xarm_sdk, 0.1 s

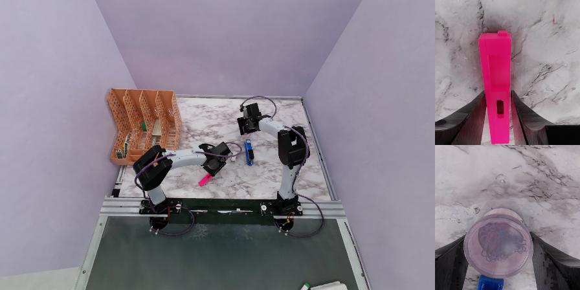R 451 -151 32, 53 18 -83, 31 -95 -1, 60. L 181 49 19, 18 -18 -97, -70 -71 1, 25. Camera -180 34 939, 50 -1 -86, 1 -100 2
right.set_servo_cartesian([451.4, -150.6, 31.8, -179.4, -33.8, 17.8])
right.set_gripper_position(591)
left.set_servo_cartesian([180.6, 48.5, 18.9, 179.7, -15.0, -44.3])
left.set_gripper_position(244)

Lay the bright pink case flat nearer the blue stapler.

right.set_servo_cartesian([447.3, -154.4, 29.0, -179.7, -32.9, 18.0])
right.set_gripper_position(798)
left.set_servo_cartesian([184.0, 47.7, 18.3, 180.0, -15.4, -44.3])
left.set_gripper_position(407)
